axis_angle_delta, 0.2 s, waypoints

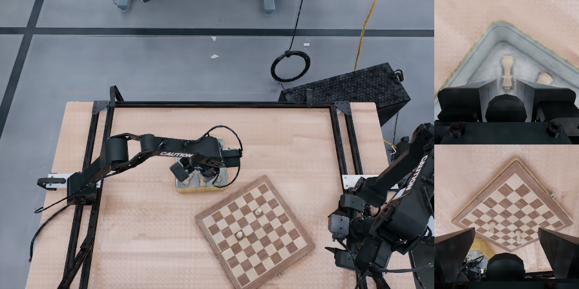R -138 -289 202, 9 37 -93, -98 22 0, 79. L 138 112 34, 37 32 -87, 64 -77 -1, 23. Camera -246 17 1069, 39 0 -92, 0 -100 0

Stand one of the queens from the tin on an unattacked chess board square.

right position: 0.0 0.0 0.0; gripper: 7.9
left position: 0.1 0.0 -1.1; rotation: -0.45 -0.89 0.08 0.3; gripper: 2.3
